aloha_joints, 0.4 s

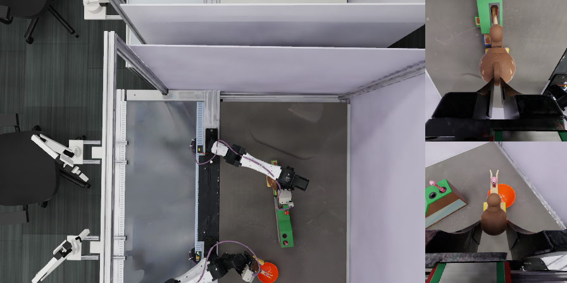R joints 29 32 27 -34 46 34, 218 -310 141, 82 -37 -44, -44 -90 -6, 54. L joints -22 113 116 -83 19 62, 360 135 186, 3 -37 -93, -100 -8 0, 13. Camera 56 289 2009, -3 2 -100, 100 1 -3
[-0.392, 1.971, 2.032, -1.445, 0.333, 1.085, 0.14, 0.501, 0.554, 0.475, -0.587, 0.810, 0.592, 0.60]

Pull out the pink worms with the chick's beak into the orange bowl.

[-0.392, 1.971, 2.032, -1.445, 0.332, 1.085, 0.00, 0.480, 0.564, 0.444, -0.607, 0.823, 0.611, 0.14]
